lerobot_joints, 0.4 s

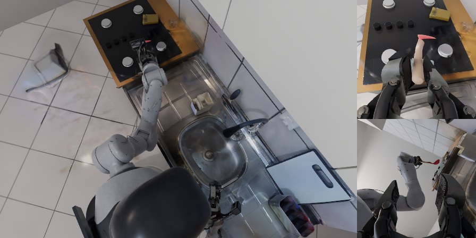R joints -24 -28 -30 -113 4 -49 -45, 297 -62 200, 46 81 35, 45 13 -88, 58. L joints 59 -82 -128 -113 124 26 -72, 335 683 304, 18 91 -37, 98 -17 6, 10. Camera 153 25 1203, 16 26 -95, 86 -51 0
{"right_j1.pos": -23.8, "right_j2.pos": -28.0, "right_j3.pos": -29.5, "right_j4.pos": -113.5, "right_j5.pos": 3.5, "right_j6.pos": -49.0, "right_j7.pos": -45.0, "right_grip.pos": 48, "left_j1.pos": 58.8, "left_j2.pos": -82.3, "left_j3.pos": -127.7, "left_j4.pos": -112.6, "left_j5.pos": 123.6, "left_j6.pos": 26.5, "left_j7.pos": -72.1, "left_grip.pos": 9}

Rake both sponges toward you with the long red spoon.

{"right_j1.pos": -23.8, "right_j2.pos": -28.0, "right_j3.pos": -29.5, "right_j4.pos": -113.5, "right_j5.pos": 3.5, "right_j6.pos": -49.0, "right_j7.pos": -45.0, "right_grip.pos": 48, "left_j1.pos": 56.2, "left_j2.pos": -78.9, "left_j3.pos": -133.0, "left_j4.pos": -103.6, "left_j5.pos": 115.2, "left_j6.pos": 23.6, "left_j7.pos": -61.6, "left_grip.pos": 0}
